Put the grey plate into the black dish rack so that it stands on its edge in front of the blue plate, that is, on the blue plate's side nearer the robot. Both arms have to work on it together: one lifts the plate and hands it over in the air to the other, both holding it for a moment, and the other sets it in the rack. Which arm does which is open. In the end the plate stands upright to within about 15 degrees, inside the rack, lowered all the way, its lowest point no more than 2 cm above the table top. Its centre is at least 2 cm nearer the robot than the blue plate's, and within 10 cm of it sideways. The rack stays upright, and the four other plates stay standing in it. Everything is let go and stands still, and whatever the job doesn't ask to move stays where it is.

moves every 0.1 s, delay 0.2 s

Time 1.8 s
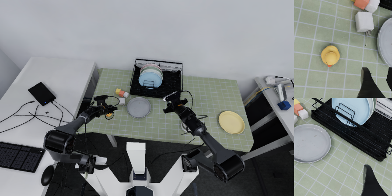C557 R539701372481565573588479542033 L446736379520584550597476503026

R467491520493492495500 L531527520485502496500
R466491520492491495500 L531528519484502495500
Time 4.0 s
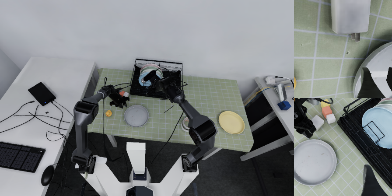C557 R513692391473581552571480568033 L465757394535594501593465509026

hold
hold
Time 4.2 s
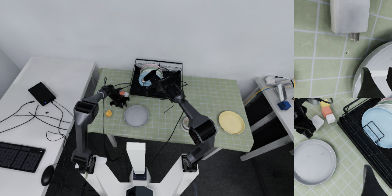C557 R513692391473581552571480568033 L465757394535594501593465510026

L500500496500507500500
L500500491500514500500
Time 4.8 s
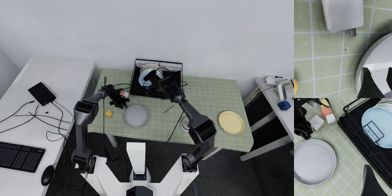C557 R513692391473581552571480568033 L465757392535593495593464496026

L498515490501517501500
L498520494500511501500
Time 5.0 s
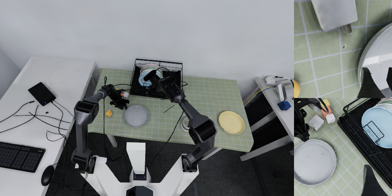C557 R513692391473581552571480568033 L465757390535593491592464484026

L499523495500506501500
L499520496500503501500
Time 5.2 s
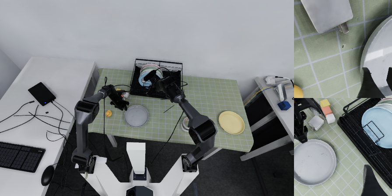C557 R513692391473581552571480568033 L465759388535593488590463475026

L501517497
L503514498
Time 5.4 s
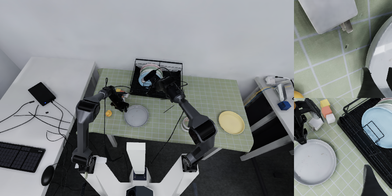C557 R513692391473581552571480568033 L465762387534593485589463472026

L504513497
L504512496
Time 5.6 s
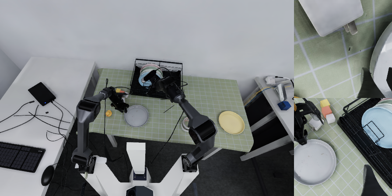C557 R513692391473581552571480568033 L465765387534593485589463472026

L504512496
L505512495
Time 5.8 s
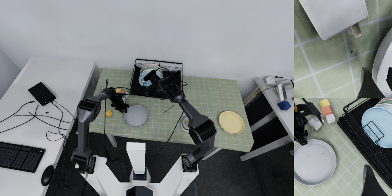C557 R513692391473581552571480568033 L465766388534593486589463472026

L504509495
L503507496
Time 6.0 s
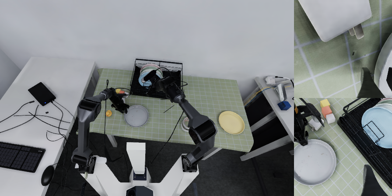C557 R513692391473581552571480568033 L465768388534593486589463473026

L502504496
L502504496
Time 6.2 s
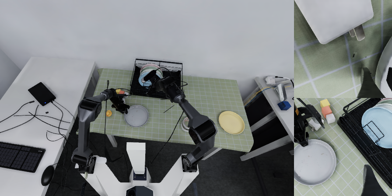C557 R513692391473581552571480568033 L465769387534593486589464473026

L502503496
L502503496
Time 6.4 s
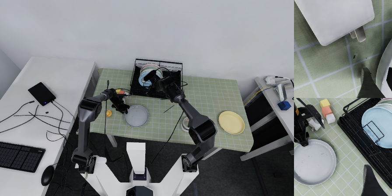C557 R513692391473581552571480568033 L465769388534593486589464473026

L502503497
L501501499
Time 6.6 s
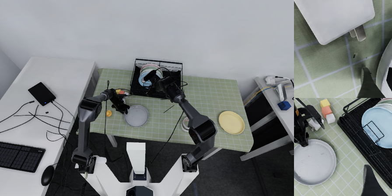C557 R513692391473581552571480568033 L466769387534593486589464473026

hold
hold
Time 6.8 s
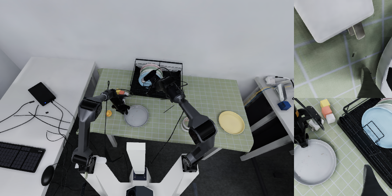C557 R513692391473581552571480568033 L466769387534593486589464472026

L500501499500501500474
L500501499500501500474
L500500500500500500488
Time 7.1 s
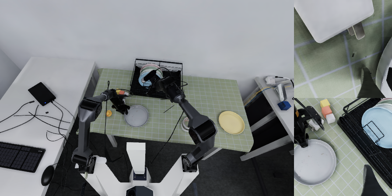C557 R513692391473581552571480568033 L466769386533593486589464472019

L498501500500500501495
L498501500500500501495
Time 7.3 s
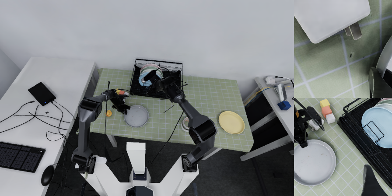C557 R513692391473581552571480568033 L466769386534593486589463472006

L498501500500501500495
hold
